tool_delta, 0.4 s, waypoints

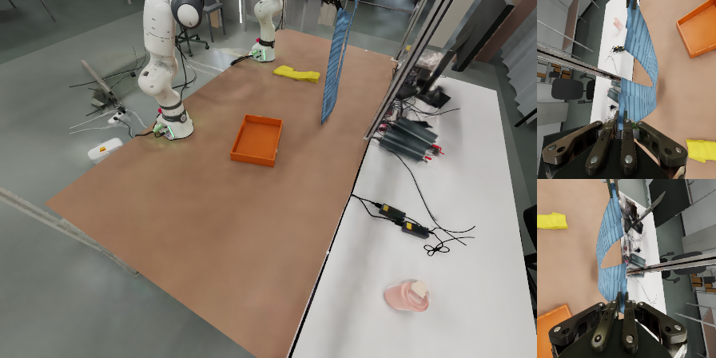R 299 281 1052, 62 78 -8, 69 -59 -43, 11. L 418 286 1274, 40 78 -47, -76 57 30, 12. Camera 877, 4 81 58, 100 -5 0

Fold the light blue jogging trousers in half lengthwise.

R500500500500500499489 L500500500501500500489
